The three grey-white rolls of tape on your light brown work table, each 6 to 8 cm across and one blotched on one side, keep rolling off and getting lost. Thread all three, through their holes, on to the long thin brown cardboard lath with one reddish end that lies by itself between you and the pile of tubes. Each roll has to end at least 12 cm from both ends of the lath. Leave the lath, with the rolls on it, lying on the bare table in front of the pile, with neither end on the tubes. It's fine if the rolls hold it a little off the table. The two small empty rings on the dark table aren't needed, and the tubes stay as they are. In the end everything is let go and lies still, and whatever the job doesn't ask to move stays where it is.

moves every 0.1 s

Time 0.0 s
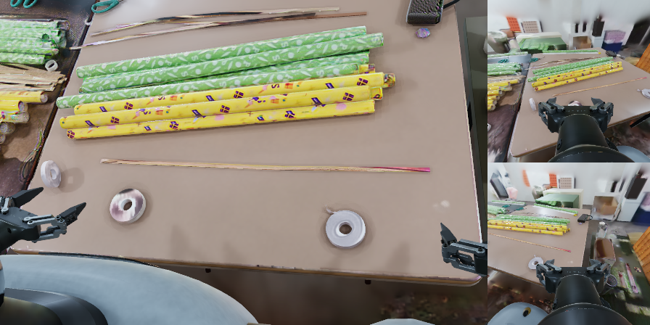C557 R537680320488563576599502514102e519629178 L377671346532556577591504459102e354621200

R491502504500497500460 L497502502500499500460
R483504508500495500460 L493504503499498500460
R463509516500489499460 L484509507498494500460e486497506
R448513523499484499460e542504518 L478512511497492501464e482497509
R438514527499482500469e552509528 L476517510496492501476
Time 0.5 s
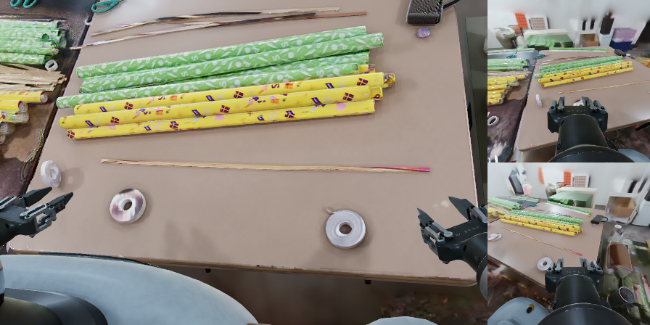C557 R522685327476564573595501530042e529632184 L370674350525558577594504467045e350621202

R436515527499481499482 L476516512497492500487
R435516527499480499494 L475516513496491500500e484504514
R436515528500480499500 L474515513496491501500e479499515
R437515528500481499500 L475516511496492501500
R436515528499481499500 L475517511496491500500
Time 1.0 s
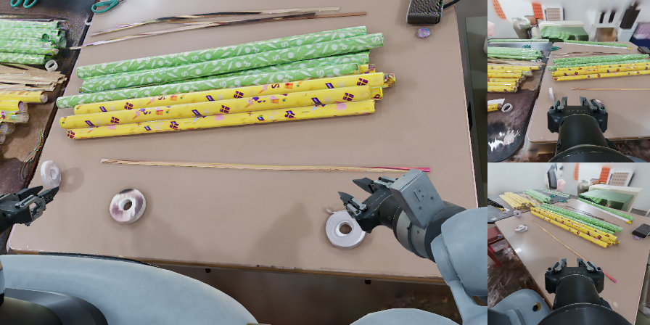C557 R491693339454566560580500561030e548643209 L358682357512563576598503483037e345625210

R436515528499481499500e520524574 L474516513497491501500e484503516
R438515529499481499500e512521576 L475515513497491501500e479497517
R439517528499481498500 L474517511496492501500
R438516529500481499500 L475517511496492500500
R437515529499481499500 L476514511497492500500
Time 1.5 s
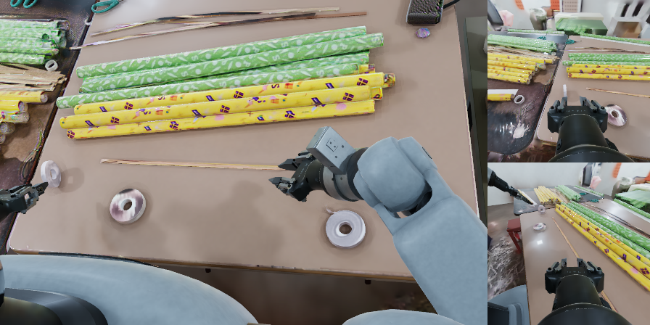C557 R461700353438568540554500584030e551654246 L345689364499567574600503498037e339628218

R438516530499482498500 L479513509497493501500e484497516
R438516530500482499500 L486510506498495501500e483492512
R438517529499481499500 L491506504499497501500
R446516526499484498500 L496505500
R453514525499486498500 L499502500e485483504
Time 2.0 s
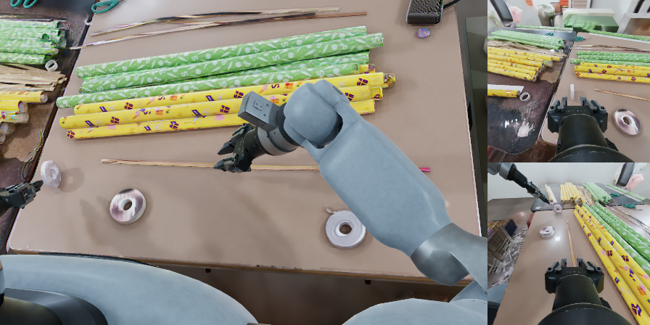C557 R432707366430569518525500597030e538655281 L340692366494569572600504505037e334626223

R468511516499490499500 Le480477505
R481508512500494499500 L499502499
R492506505 L500503498
R497502501 Le495493502
Le493492502
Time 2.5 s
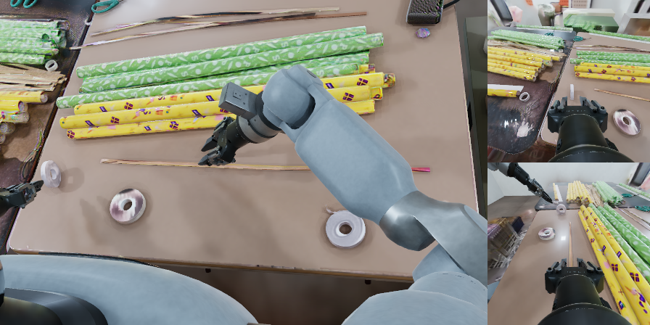C557 R426710370429569512517501598030e530653291 L340692366494569572600504505037e329620224

hold
hold
hold
hold
hold
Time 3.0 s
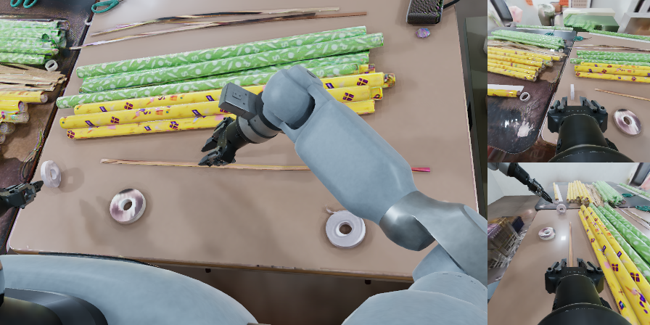C557 R426710370429570512517501598030e530653291 L340692366494569572600504505037e328619225

hold
hold
R499505500 L499503503
R499510500 L499507507
R498515500 L498515515e481490523
R498518498 L497522520e476488532
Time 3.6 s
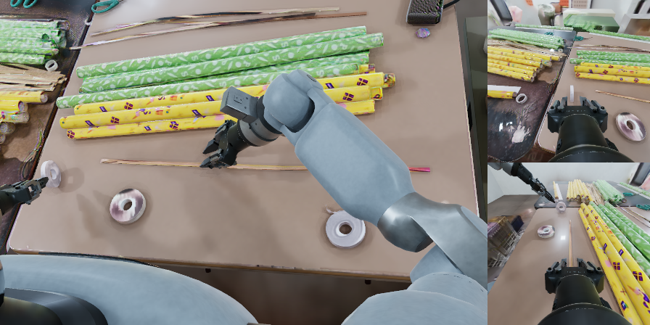C557 R426714370429570512517500599030e530653291 L340696371494569573600504505037e325618230

R498515498e501498503 L495521516
R499510499e503496504 L496518512
R501505500 L497509509e490493516
R501502501 L498505505e488487513
R501503500499500500470 L499503501499500500463
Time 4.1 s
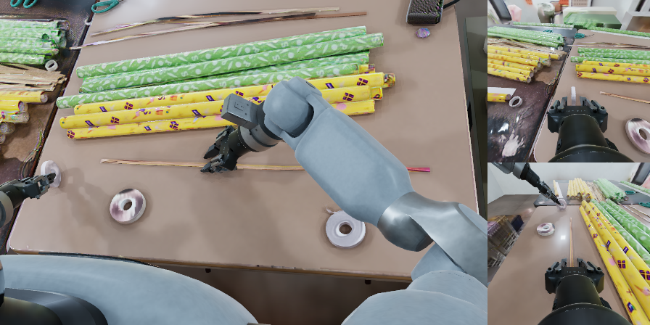C557 R425717370429570512517500599030e530653292 L339702376494569572600504505037e319615240

R501503500499500500470 L500502499499500500463
R500502499500500500481 L500500500500500500475
R499502499500500500495e504497503 L500500501500500500490e497495503
R500502499500500500495e504497503 L500500501500500500490e497495503
R502502500500500499495 L500500500500500500490
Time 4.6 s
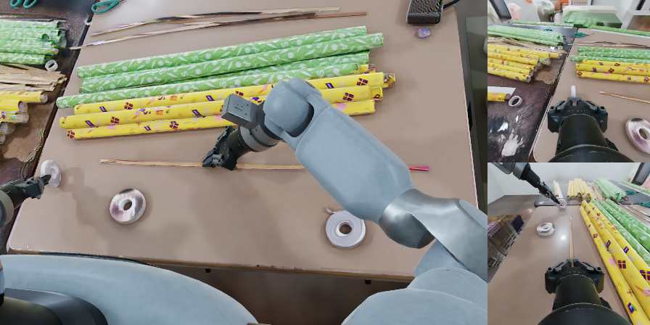C557 R425717370429569512517500599006e531652293 L339702376494569572600504505011e318613241

R502501500
hold
hold
hold
hold
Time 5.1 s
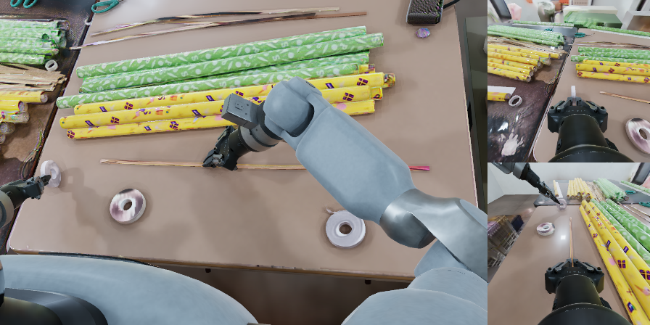C557 R425717370429570512517500599006e532652293 L339702376494569572600504505011e318613240

R505494500 L506494498501501500490
R509486500 L513488495502501500490
R517466500 L529477493505502500490
R522448501 L543468492508504500490e504493483
R530441505 L558473497509505499490e503501493
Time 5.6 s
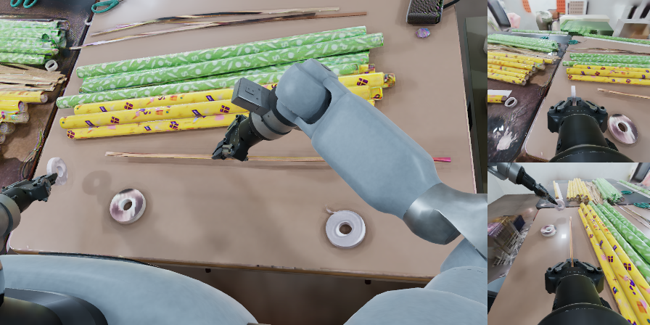C557 R435705369430571511517502598006e540649291 L351694372496564577600504502011e320613236

R533444504 L565481503509505500490
R541453504 L570487505508506499490
R546460504 L570488507508506499490
R554470506501501502495 L568488507508505499490e514535513
R557476507 L569489506508505498490e521541511
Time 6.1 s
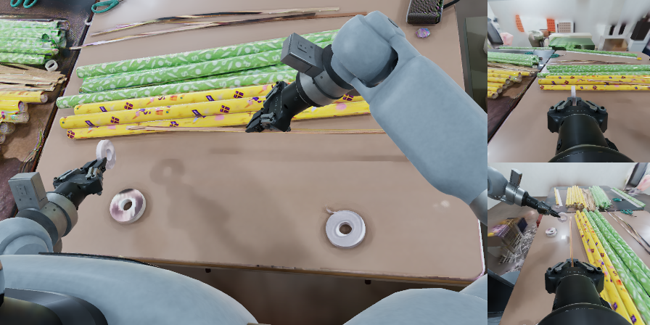C557 R459687369429570511517502598006e556640287 L384688374503552586600505494011e324624241

R560481507 L568489506508505498490
R560481508 L567489507508505499490
R555483508 L562485512508505499490
R549485507 L557482516508505499490
R533488505e517482495 L540476524508504500490e526530520
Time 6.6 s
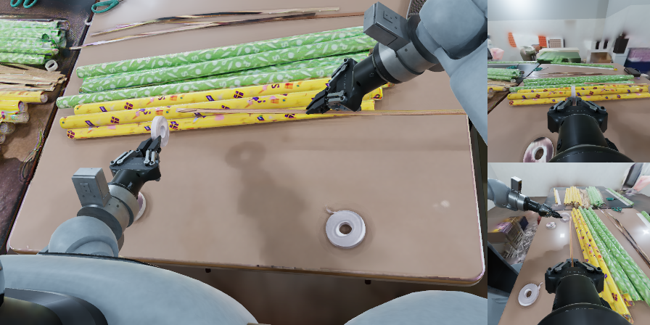C557 R486681370429570512518502598006e567632281 L415680379511539592599505486011e336643249

R521491505e514484498 L529474529507504500490e520523521
R508495502 L516478524506503500490
R500497500 L510486515503502500490
R496496500 L505495507
R496496500e503496501 L503497503
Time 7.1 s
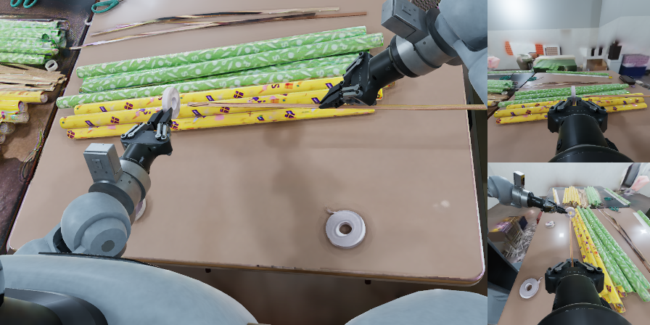C557 R490680371429570512519502598006e571628281 L421672388514533593598506483011e342649256

R496496500e503496501
R498497500
R498497500
R498498500
R498498500
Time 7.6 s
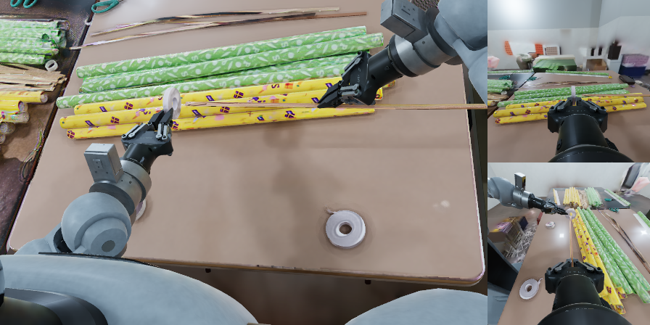C557 R490679370429569512518501598006e571628281 L422672387515533593598506483011e342649256

hold
hold
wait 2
L504498499
L507497498
L515496497
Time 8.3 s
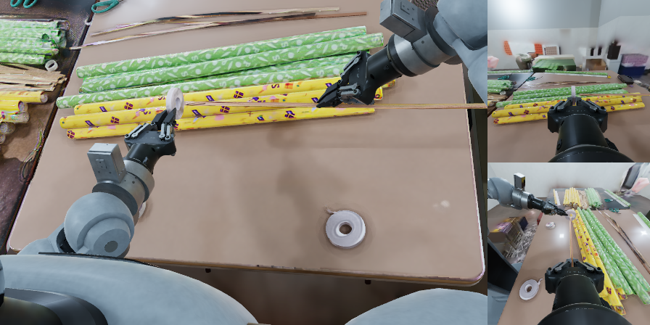C557 R490679371429569512518501598006e571627281 L424672387515533593598506482011e344651256

L521495496
L532497494
L538499494
L547502493
L551503493
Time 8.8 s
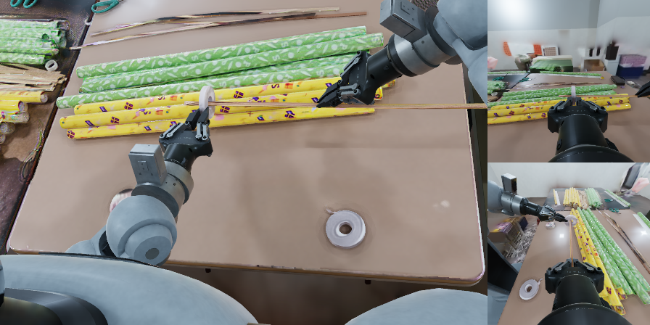C557 R490679371429569512518501598006e571627281 L443671383514532593598506483011e358659260

L554503492
L553504492
Re500500499 L531503495e516506518
Re500500499 L509503498e494499520
L518501499
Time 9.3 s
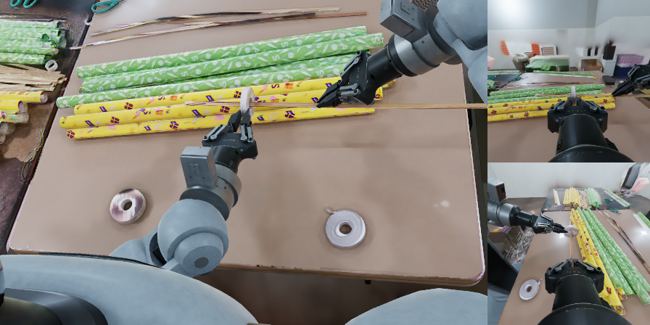C557 R490679371429569512518501598006e571627281 L460672380514533593598506483011e370664267

Re500500499 L521501497e511503515
Re500500499 L512502497e499499517
Re500500499 L496500502e489496516
L521501497
Re500500499 L520501497e512502516
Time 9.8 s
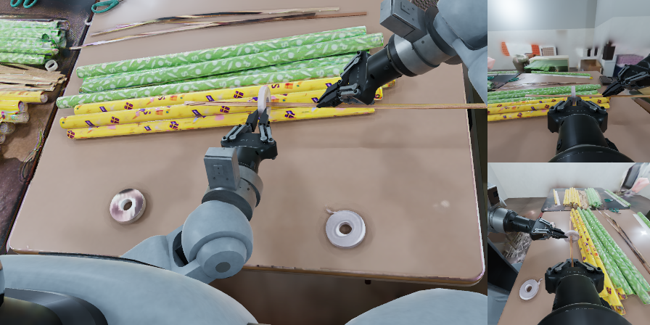C557 R490679371429569512518501598006e571627281 L469672378515533593598505482011e374665274

Re500500499 L511502497e500498518
L510502500
Re500500499 L513502498e507500513
Re500500499 L507502498e499497515
L510502500
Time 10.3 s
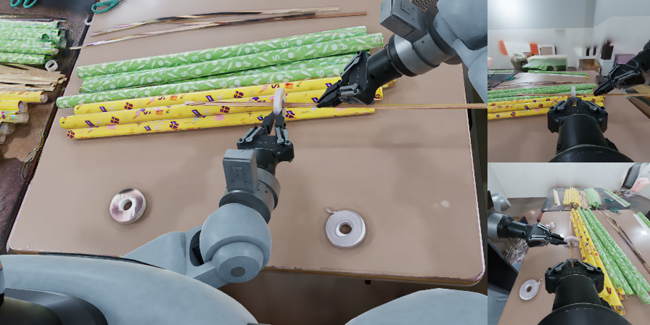C557 R490679371429569512518501598006e571627281 L475673377515533593598506482011e377664281

L517503498
Re500500499 L511503498e506500509
L503503501
L502500501
hold
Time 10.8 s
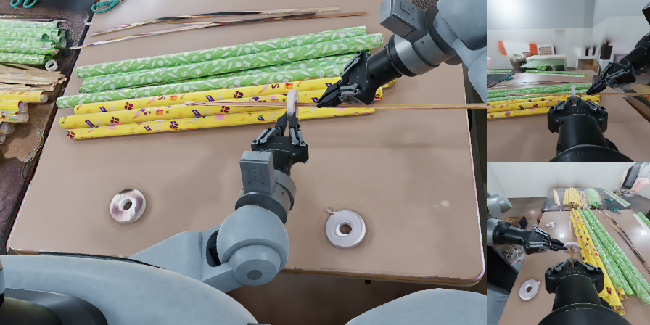C557 R490679371429569512518501598006e571627281 L480674376515533593598506482011e381665284

hold
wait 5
L499501500501500499514
L500502500501500499513
L500504499500500501511
L501504499
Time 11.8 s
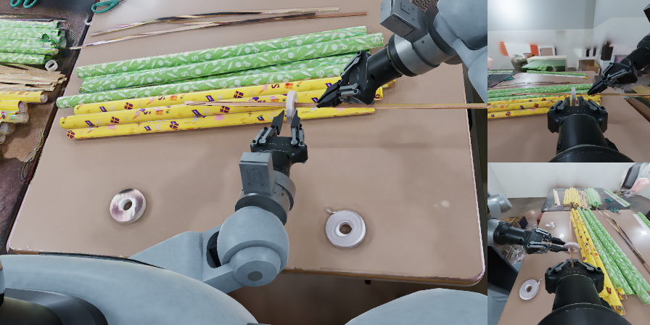C557 R490679371429569512518501598006e571627281 L479674377514532594598506483022e381665284

L500500493496502500500
L499497488492503501500
L490491480487506501500
L485490472483508501500
L462495478488505501540
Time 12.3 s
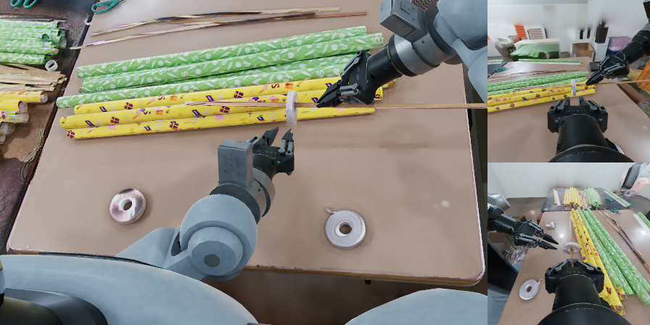C557 R490679371429569512518501598006e571627281 L474674367521552583596505472028e375663280

L446505486492503500540e438482494
L434516490493503502540e419469497
L434512492495503501540
L434515489495503501536
L434516489496503501523
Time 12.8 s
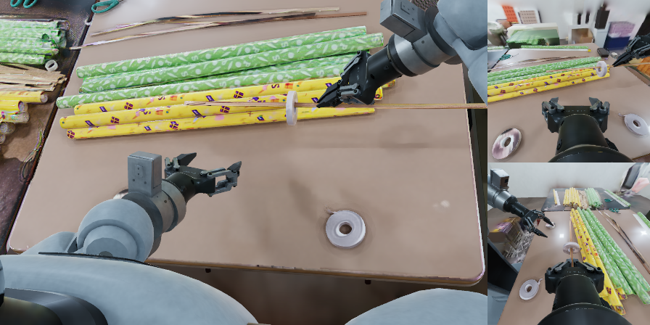C557 R490679371429569512518501598006e571627281 L441683361525562574594504466094e339644276

L435517488497503501509e426421490
L436520487497503502500e436410493
L436522486498504502500
L436523485499504501500
L434526484499504502500
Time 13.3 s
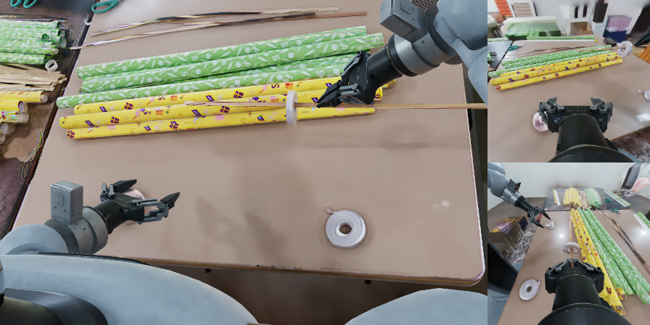C557 R490679371429569512518501598006e571627281 L409693356529565570591503460100e311599277

L435527483499504502500
L440525485500504502500
L445524485499503502500
L462517489
L475511494500501501500
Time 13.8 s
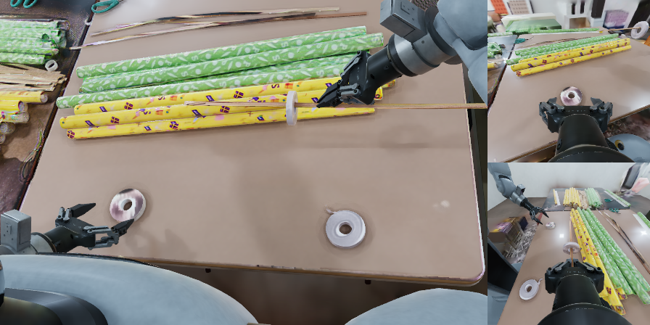C557 R490679371429569512518501598006e571627281 L384703350531565569589504455100e311573287

L490505497
L495503498e502496506
Le502497506
hold
hold
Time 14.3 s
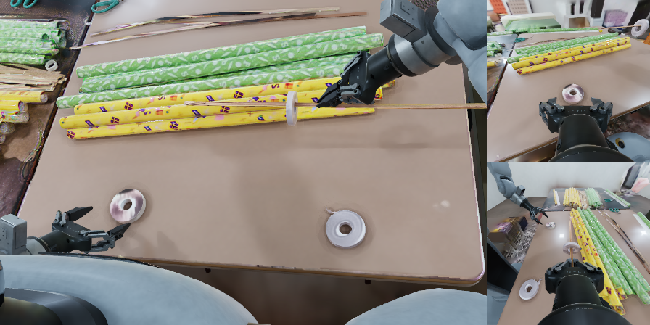C557 R490679371429569512518501598006e571627281 L382704350532566569589504455100e312572289

hold
hold
hold
hold
hold
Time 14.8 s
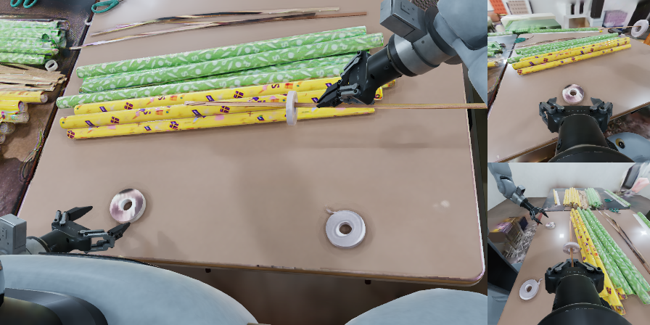C557 R490679371429569512518501598006e571627281 L382704350532565569589504455100e311572288

L501503504
L503506507
L506513513
L508518518
L506516518
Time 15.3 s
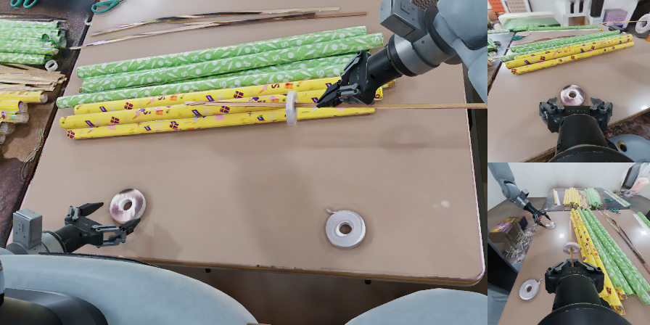C557 R490679371429569512518501598006e571627281 L385710354532566568589504454100e310583282

L504512515
L502507510
L501504505
L500502503500501500460
L501501501500501500460
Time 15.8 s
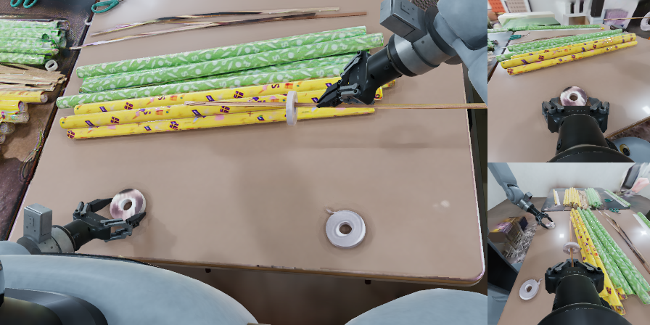C557 R490679371429569512518501598006e571627281 L387712358532565569589504454082e309590277

L500500501500500500468
L500500500500500500484
L500500501500500500484
L500500501500500500484
L502495498499499497490
L504490496497498493490
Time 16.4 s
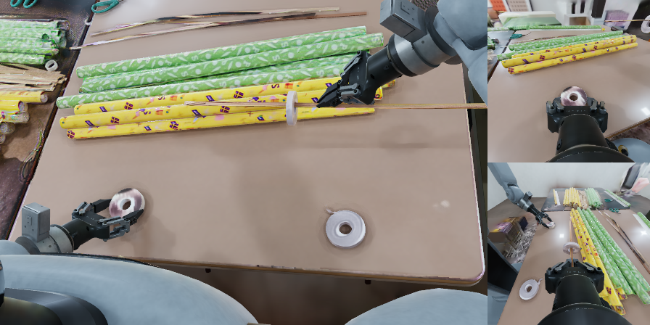C557 R490679371429569512518501598006e571627281 L387711358533565568590500456075e309588278

L511479494494497486490
L515471493493496480490
L519473504492496478490
L521481511491495478490
L521481522492495477490
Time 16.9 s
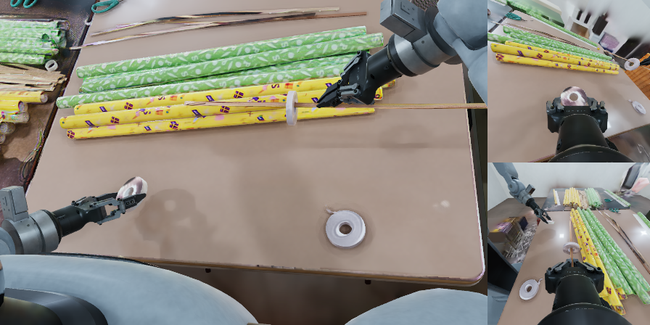C557 R490679371429569512518501598006e571627281 L397699358551560561586460467075e310578285

L521482525492495477490
L519483527492494477490
L521482527492493477490
L520483527492493477490
L521482527492494476490
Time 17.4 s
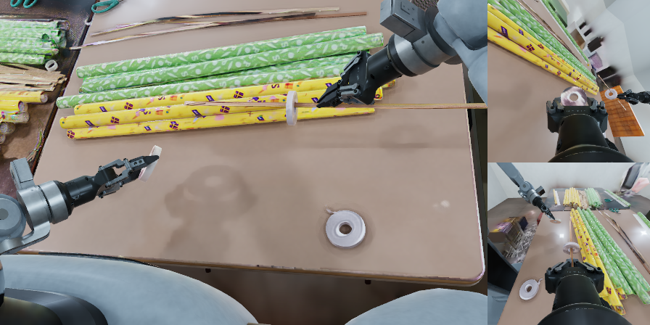C557 R490679371429569512518501598006e571627281 L411690370568545558563423487075e310595276

L520482527492494476490
L519481528492493477490
L519478529491493477490e517549490
L520476531491494477490e520548494
L517475531493494479490
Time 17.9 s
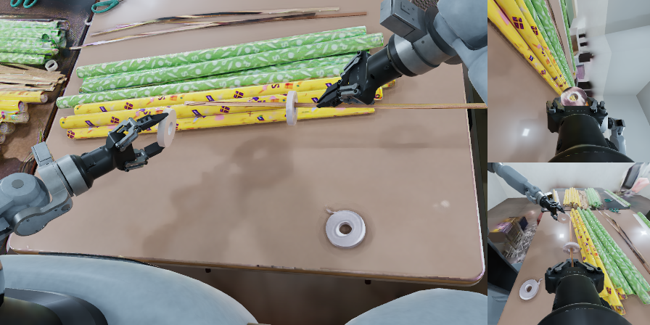C557 R490679371429569512518501598006e571627281 L423677383576525559525404508075e317619271

L514476529494495482490
L510485519495497488490
L506492511497498492490
L503498504498499496490
hold
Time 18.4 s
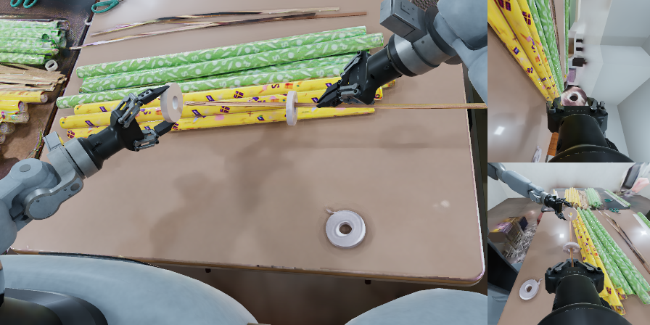C557 R490679371429569512518501598006e571627281 L427671391577516562508402515075e322627273

hold
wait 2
L505500499
L509500499
L519499497
L526499496
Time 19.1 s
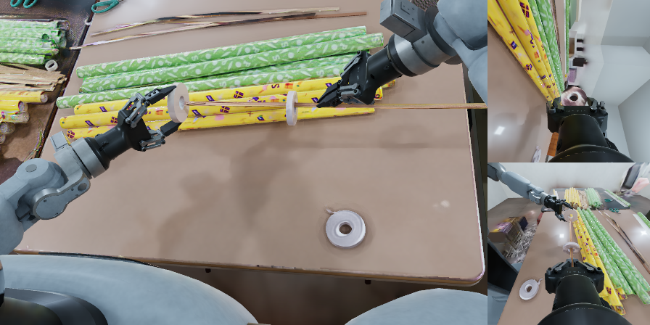C557 R490679371429569512518501598006e571627281 L432671390577517562509402516075e324630273

L539498493
L547498493
L556498490
L558499491
L560498490e535535501
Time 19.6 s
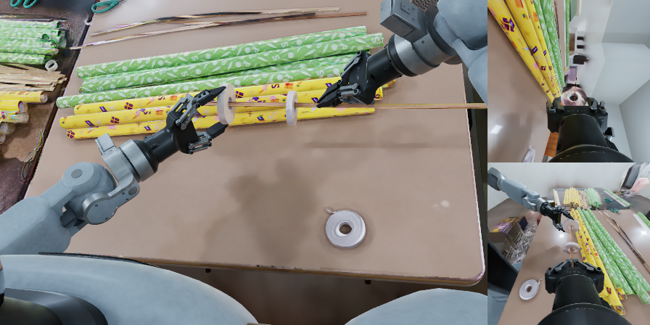C557 R490679371429569512518501598006e571627281 L457672385577517562509402516075e335642274

L560498490e539534500
L551500492
L541502494
L525504497
L516503498
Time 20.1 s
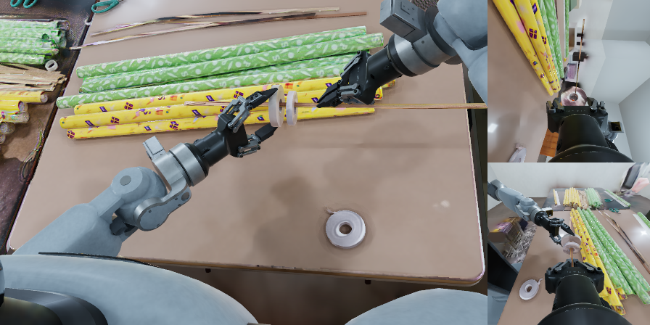C557 R490679371429569512518501598006e571627281 L478673381577516561508402516075e348654275

L505502500
hold
hold
hold
L500501500501500500527
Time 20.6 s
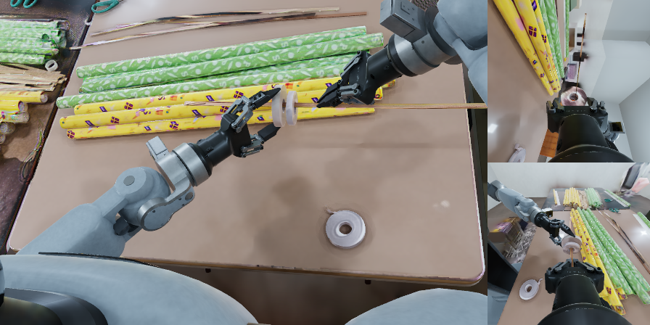C557 R490679371429569512518501598006e571627281 L479673381577516562508402515077e349654275

L500502500501500500527
L500503500500500500522
L500502500500500500507
L496500492502502501500
L491497484504504503500
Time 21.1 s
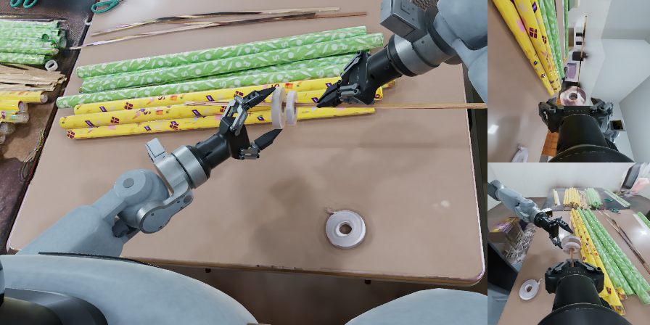C557 R490679371429569512518501598006e571627281 L477674379578516561510401513101e347653275

L483496471508507506500
L479492461512511508500
L489499464514514510495
L502504472516515511495e487488503
L509509475517515511500e495495507
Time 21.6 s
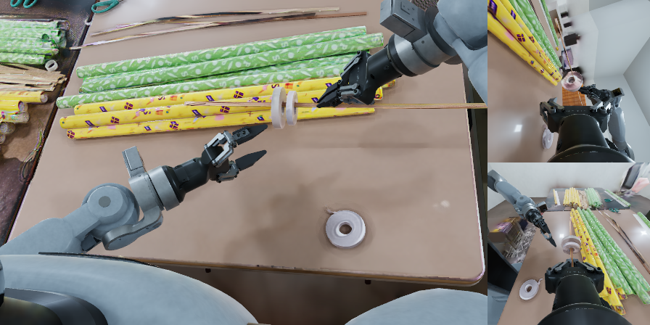C557 R490679371429569512518501598006e571627281 L472675363587516546526405484097e335643274

L509512478516515511500
L509513478516516512500
L509512478517516512500
L509512478517515512500
L510512479516515511500
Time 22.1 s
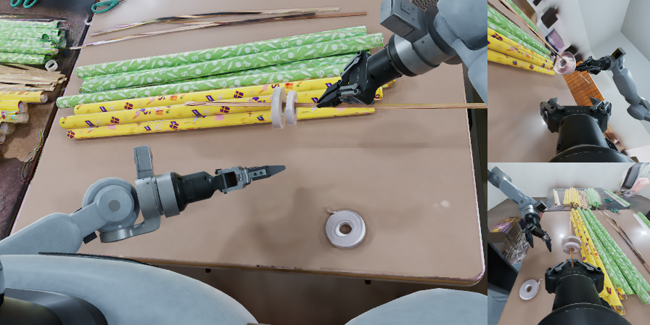C557 R490679371429569512518501598006e571627281 L476682352593523528535421450096e333640280

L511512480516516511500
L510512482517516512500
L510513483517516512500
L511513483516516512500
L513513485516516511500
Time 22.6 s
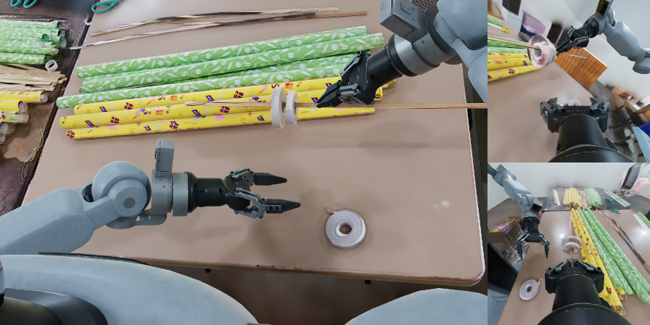C557 R490679371429569512518501598006e571627281 L480690342592538509528452417096e335638292

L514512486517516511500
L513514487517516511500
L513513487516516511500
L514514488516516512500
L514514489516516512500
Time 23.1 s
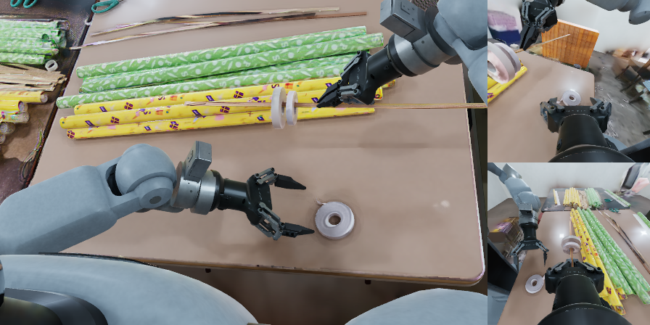C557 R490679371429569512518501598006e571627281 L486699337583556499508486401096e341638304

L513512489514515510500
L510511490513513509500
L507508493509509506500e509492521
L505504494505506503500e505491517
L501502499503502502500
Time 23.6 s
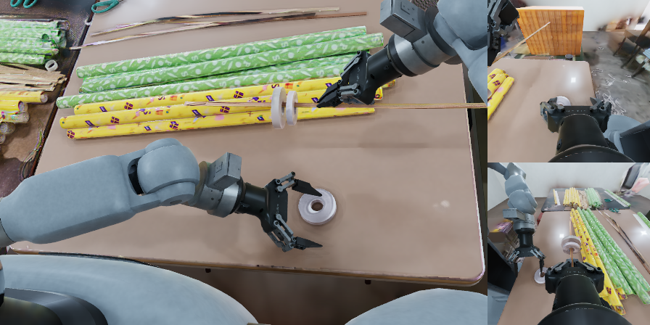C557 R490679371429569512518501598006e571627281 L489703334576565496492504400096e347635313

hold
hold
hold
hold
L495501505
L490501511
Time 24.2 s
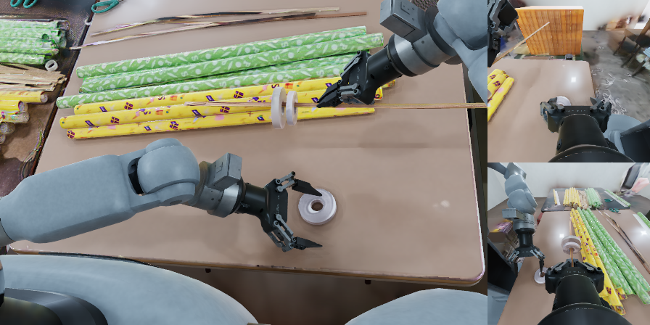C557 R490679371429569512518501598006e571627281 L488703334576565496491504400096e347635314

L477503525
L469503535
L483512531
L503519518
L514519503
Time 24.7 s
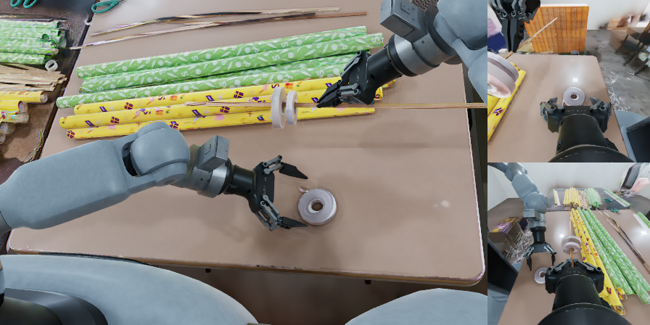C557 R490679371429569512518501598006e571627281 L484708345576565497492505400096e346632315

L512517501
L507511500
L504506500
L501504501500500500460e502497505
L501502500500500500460e501496505
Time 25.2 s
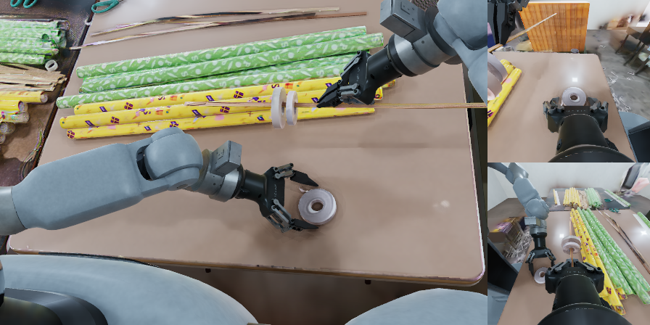C557 R490679371429569512518501598006e571627281 L487712345576565496492504400078e350634317

L499501502500500500467
L499500502500500500485
L499500501500500500484
L499500500500500500484
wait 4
L495496499497498498490
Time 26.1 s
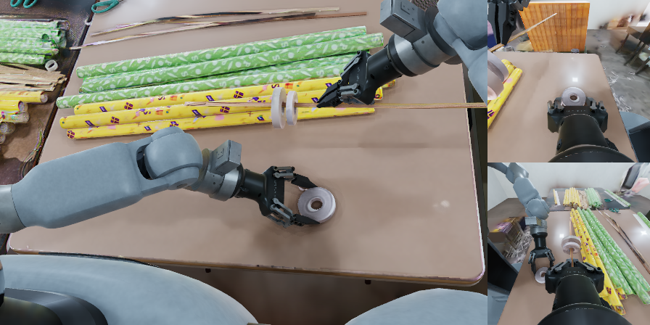C557 R490679371429569512518501598006e571627281 L486712345576565496492503400070e348633316

L490492498495495497490
L479483499490490493490
L473474498485486489490
L463477507483484488490
L462479513483483487490
